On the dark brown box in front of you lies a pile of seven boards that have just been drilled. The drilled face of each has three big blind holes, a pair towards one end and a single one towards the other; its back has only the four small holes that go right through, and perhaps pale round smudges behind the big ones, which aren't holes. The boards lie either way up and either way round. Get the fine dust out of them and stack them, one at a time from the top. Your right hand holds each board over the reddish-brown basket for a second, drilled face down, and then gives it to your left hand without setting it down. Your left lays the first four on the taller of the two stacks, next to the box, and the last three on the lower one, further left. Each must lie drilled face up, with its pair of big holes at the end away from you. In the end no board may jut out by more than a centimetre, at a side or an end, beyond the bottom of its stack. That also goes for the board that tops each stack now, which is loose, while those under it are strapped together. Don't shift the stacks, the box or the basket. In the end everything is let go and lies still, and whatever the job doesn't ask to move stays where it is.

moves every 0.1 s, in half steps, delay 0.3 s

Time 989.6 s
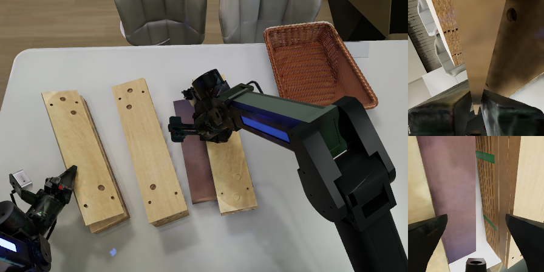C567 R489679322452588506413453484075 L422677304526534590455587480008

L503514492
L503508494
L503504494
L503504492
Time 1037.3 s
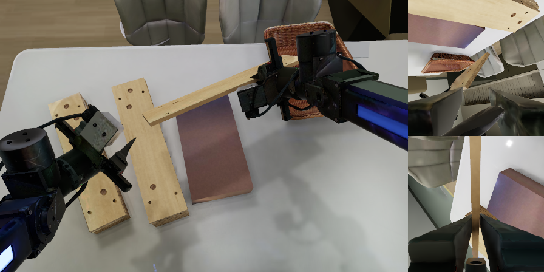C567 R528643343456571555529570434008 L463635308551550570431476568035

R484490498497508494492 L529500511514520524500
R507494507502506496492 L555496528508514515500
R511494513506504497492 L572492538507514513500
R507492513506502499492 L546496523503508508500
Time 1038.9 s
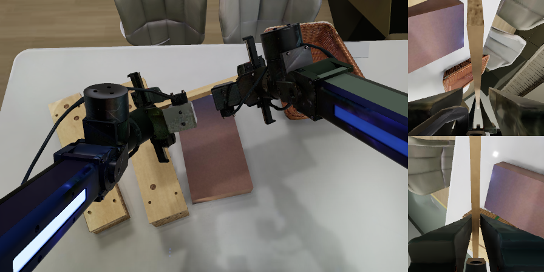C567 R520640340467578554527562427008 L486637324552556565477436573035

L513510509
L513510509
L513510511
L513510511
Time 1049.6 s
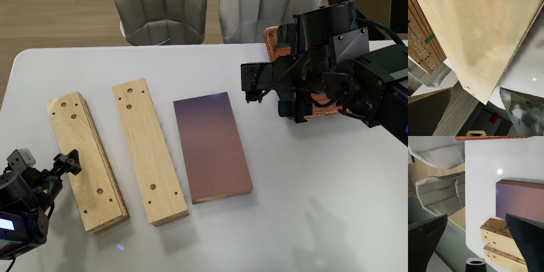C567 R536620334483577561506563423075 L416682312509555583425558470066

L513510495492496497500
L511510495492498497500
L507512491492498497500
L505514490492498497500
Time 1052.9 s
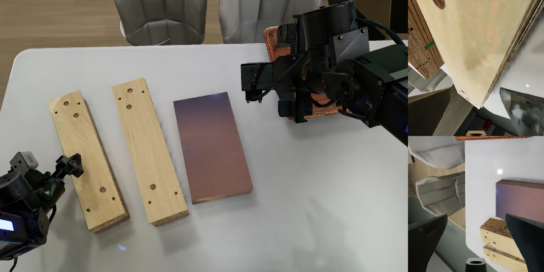C567 R536620334483577561506563423075 L415683308509561579428558463066

L457404487511504507500
L455404485511504507500
L470432497511504507500
L485460506509504507500
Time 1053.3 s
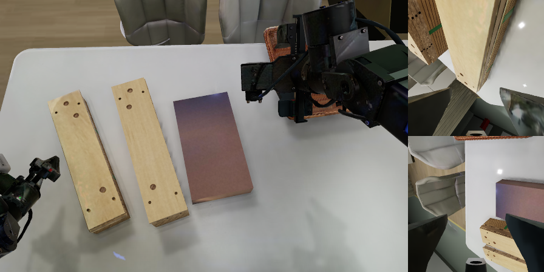C567 R536620334483577561506563423075 L408671303508561579428558462066

L495476512509504507500
L492474515511504507500
L490470517513502507500
L490470517513502507500
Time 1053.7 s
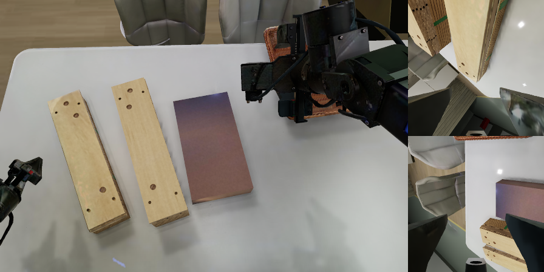C567 R536620334483577561506563423075 L404664300509562578428558462066

L490474515509502507500
L495484510506502505500
L495492506
L498496502
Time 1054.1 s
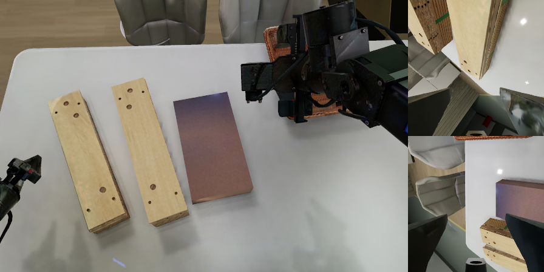C567 R536620334483577561506563423075 L404662301508559580427558464066

L498496502
hold
hold
hold
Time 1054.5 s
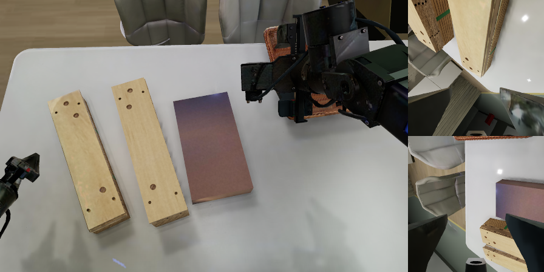C567 R536620334483577561506563423075 L404661302508558581426558466066

hold
hold
hold
hold
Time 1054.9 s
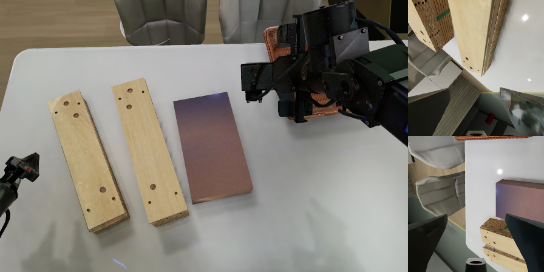C567 R536620334483577561506563423075 L403660302508558581426558466066

hold
hold
hold
hold
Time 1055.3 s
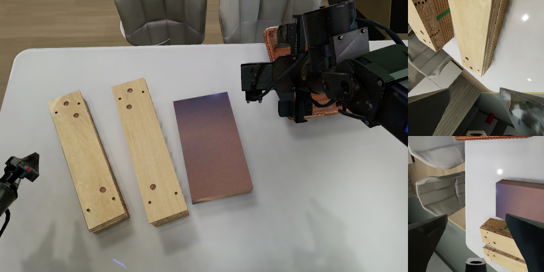C567 R536620334483577561506563423075 L403660302508558581426558466066

hold
hold
hold
hold
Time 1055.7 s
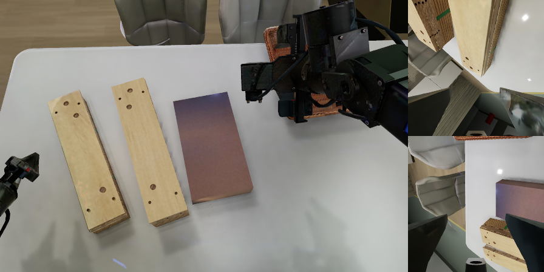C567 R536620334483577561506563423075 L403660302508558581426558466066

done
